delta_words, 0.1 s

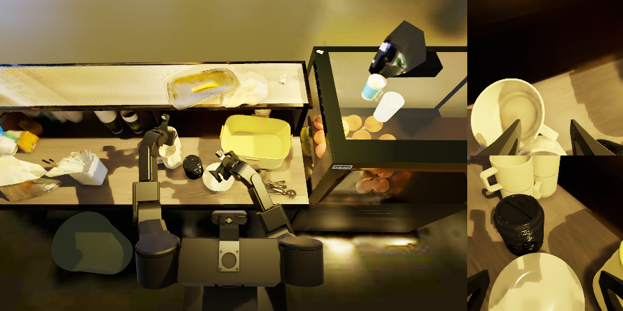R -93 1120 596, -66 56 51, 60 -2 80, 99. L -319 1096 751, 25 72 65, 94 -2 -34, 44. Camera 1280, -2 87 50, 100 2 0

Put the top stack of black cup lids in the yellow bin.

R left 62 down 4 away 18 tipnear 2 ccw 11 tipright 2 L left 5 up 1 tipleft 1 open 1
